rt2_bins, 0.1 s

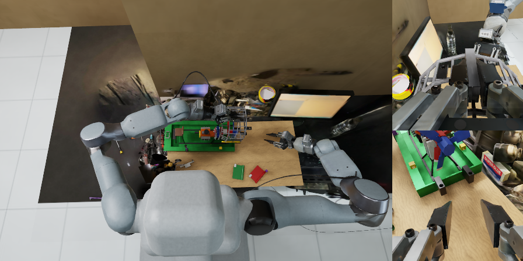R 357 -421 316, 38 71 -60, 88 -47 1, 34. L 408 -233 526, -3 -96 -27, -100 4 -1, 10. Camera 60 -28 1460, 29 0 -96, -3 -100 -1

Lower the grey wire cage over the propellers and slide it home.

0 128 128 128 128 128 128 171 129 127 112 129 128 129 255
